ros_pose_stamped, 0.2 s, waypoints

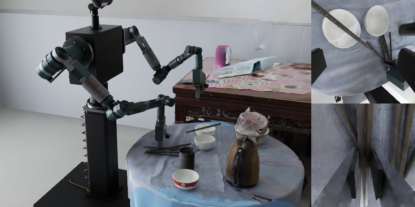R 354 15 19, -2 -1 -100, 25 -97 1, 13. L 506 281 239, 17 -45 -88, -5 -89 45, 80. Camera 943 -1677 929, -32 88 -34, 94 34 0
right_pose: {position: {x: 0.3539, y: 0.0149, z: 0.0190}, orientation: {x: 0.992, y: 0.123, z: -0.008, w: 0.004}}
right_gripper: {position: 0.0126}
left_pose: {position: {x: 0.5062, y: 0.2810, z: 0.2393}, orientation: {x: 0.969, y: -0.005, z: 0.087, w: 0.233}}
left_gripper: {position: 0.0800}

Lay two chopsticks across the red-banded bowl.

right_pose: {position: {x: 0.3540, y: 0.0150, z: 0.0190}, orientation: {x: 0.992, y: 0.123, z: -0.008, w: 0.003}}
right_gripper: {position: 0.0000}
left_pose: {position: {x: 0.5063, y: 0.2811, z: 0.2392}, orientation: {x: 0.969, y: -0.005, z: 0.087, w: 0.233}}
